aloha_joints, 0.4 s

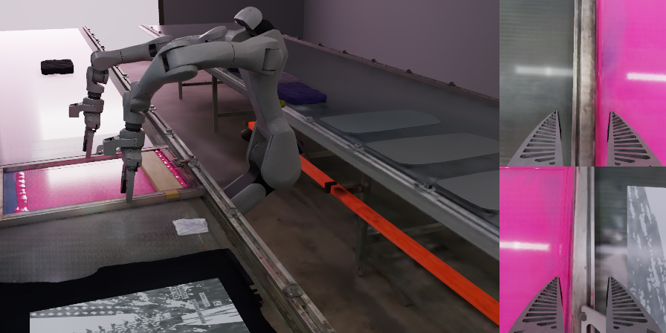R joints 2 -64 -78 -63 73 -69 12, 422 -510 49, 21 0 -98, 5 -100 1, 83. L joints -29 22 124 -102 -169 3 57, 331 19 46, 16 1 -99, 5 -100 0, 86. Base. Camera 553 1925 833, -32 -88 -34, -94 34 0
[-0.506, 0.380, 2.164, -1.782, -2.950, 0.060, 1.000, 0.71, 0.032, -1.111, -1.369, -1.099, 1.275, -1.212, 0.202, 0.69, 0.000, 0.000, 0.000]

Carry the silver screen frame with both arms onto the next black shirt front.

[-0.488, 0.372, 2.172, -1.767, -2.937, 0.057, 0.988, 0.71, 0.080, -1.105, -1.489, -1.078, 1.340, -1.155, 0.189, 0.70, 0.000, 0.000, 0.000]
